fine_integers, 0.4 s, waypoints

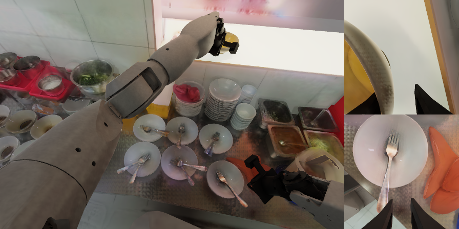R 398 -146 170, 20 28 -94, 82 -57 1, 21. L 913 142 346, 56 -10 -82, -81 14 -57, 37. Base. Head 21 53. Camera 132 78 834, 56 21 -80, 36 -93 1
39796,-14566,16955,-26184,-13627,-4680,2148,91320,14159,34640,-17319,20552,-6461,3695,0,0,0,3606,9320

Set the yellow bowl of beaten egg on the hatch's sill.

39803,-14556,16937,-26198,-13631,-4656,2262,91530,14386,35110,-17343,20517,-6440,3804,0,0,2,3605,9315
